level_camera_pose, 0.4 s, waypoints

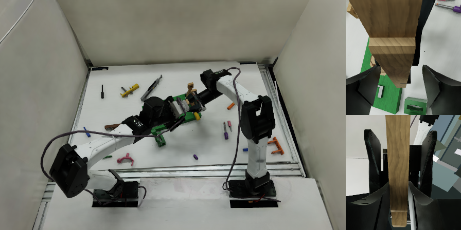R 17 708 471, -87 29 -39, 47 30 -83, 24. L -3 759 476, 70 44 56, 48 29 -83, 67. Camera 964, -2 85 53, 100 3 0
R504677368413529461547530417024 L499690369570544556548529417067

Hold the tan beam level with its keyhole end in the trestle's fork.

R504677368413529461547530417000 L499689369571544555547529417066
